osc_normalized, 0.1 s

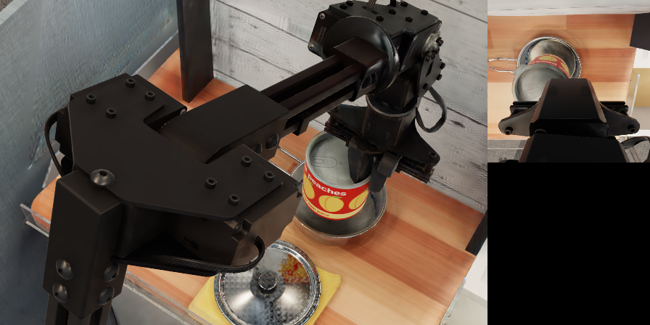R 352 -15 96, -2 0 -100, 5 -100 0, 7. Camera 2 -137 628, 45 33 -83, 59 -80 0

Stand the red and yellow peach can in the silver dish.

[0.001, 0.000, -0.003, 0.000, 0.000, 0.000, 1.00]
